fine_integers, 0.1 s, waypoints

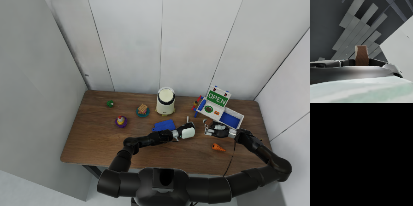R 328 -231 308, -28 50 82, 62 74 -24, 23, tips -42 134 169, -41 182 164, -32 123 100, -54 126 97, -74 129 93. L 483 -168 10, 86 -9 -50, -11 -99 1, 7, tips 9 139 175, 12 168 171, 16 127 110, 35 129 106, 53 131 102. Camera -137 25 1165, 57 4 -82, 6 -100 0
32757,-23120,30797,-4178,-4514,-6098,2312,-4176,13378,16879,-4077,18169,16366,-3221,12268,9956,-5403,12607,9734,-7357,12891,9340,48283,-16769,1042,26706,-1383,15354,735,885,13884,17451,1196,16751,17105,1640,12704,10957,3472,12920,10588,5276,13062,10218

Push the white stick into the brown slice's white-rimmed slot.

32736,-23112,30722,-4208,-4502,-6085,0,-4182,13340,16890,-4071,18127,16360,-3215,12270,9935,-5402,12607,9733,-7356,12891,9337,48358,-16815,1238,26790,-1437,15321,0,885,13884,17451,1196,16751,17105,1640,12704,10957,3471,12920,10585,5276,13062,10218
